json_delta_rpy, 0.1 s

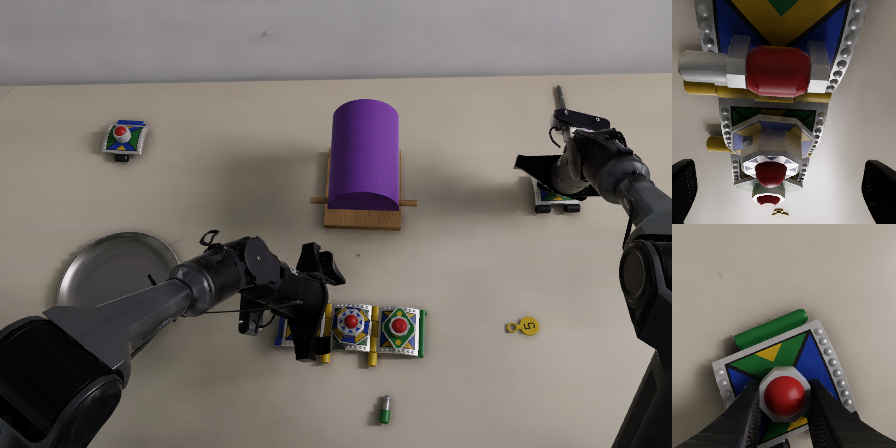R 476 -348 37, 32 -14 -94, -35 -93 2, 26. L 243 25 69, -1 -50 -87, 100 -2 0, 94. Camera 10 -1 872, 43 3 -90, 1 -100 -3

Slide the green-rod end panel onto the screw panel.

{"right": {"position": {"x": -0.4, "y": -0.3, "z": 10.7}, "grip": 0.00}, "left": {"grip": 0.96}}
